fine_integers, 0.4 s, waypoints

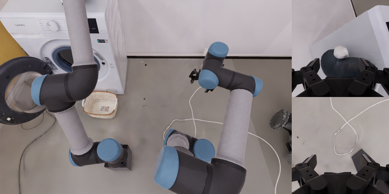R 334 -246 620, 2 -1 -100, -66 -75 0, 85. L 705 400 986, 64 -26 -73, -67 29 -69, 77. Camera -153 42 1373, 48 2 -87, 1 -100 -1
33438,-24629,61954,29386,-11018,278,8494,70474,40001,98637,-14207,21583,-8475,7656

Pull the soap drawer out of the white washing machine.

33438,-24630,61954,29386,-11018,278,8492,68033,52129,96162,-18084,17173,-10790,7677
